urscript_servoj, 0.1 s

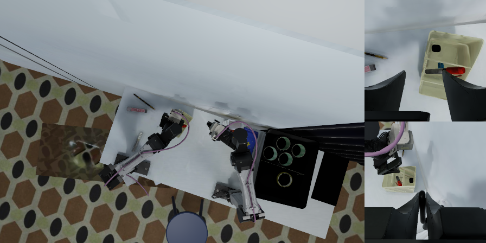R joints 26 87 89 -30 -39 -29, 340 -36 334, 33 87 -35, 94 -29 18, 10. L joints -37 80 57 -26 -24 -20, 317 145 150, 72 -3 -69, -10 -99 -7, 63. Camera 251 63 1471, 6 2 -100, 28 -96 -1
servoj([0.4590, 1.5220, 1.5593, -0.5179, -0.6892, -0.5107]) # right
rq_move(225) # right
servoj([-0.6421, 1.3958, 1.0011, -0.4605, -0.4209, -0.3516]) # left
rq_move(70) # left

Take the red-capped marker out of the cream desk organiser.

servoj([0.4537, 1.4790, 1.5824, -0.5078, -0.6985, -0.5011]) # right
rq_move(255) # right
